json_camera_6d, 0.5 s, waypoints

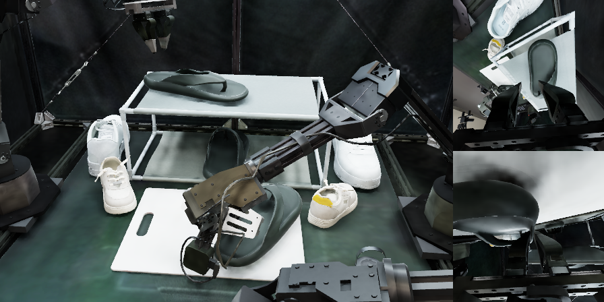R 20 128 882, 28 22 93, -89 -31 34, 6. L -164 -249 1044, 10 94 33, 48 -34 81, 38. Camera 582, 1 -88 -48
{"right": {"position": [0.020, 0.128, 0.882], "rotation": [-0.362, 0.926, -0.104, -0.888, -0.309, 0.340], "gripper": 0.006}, "left": {"position": [-0.164, -0.249, 1.044], "rotation": [-0.872, -0.075, 0.485, 0.479, -0.338, 0.810], "gripper": 0.038}}

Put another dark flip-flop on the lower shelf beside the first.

{"right": {"position": [0.018, 0.088, 0.855], "rotation": [-0.359, 0.927, -0.113, -0.893, -0.306, 0.330], "gripper": 0.000}, "left": {"position": [-0.163, -0.249, 1.044], "rotation": [-0.871, -0.075, 0.486, 0.480, -0.340, 0.808], "gripper": 0.038}}
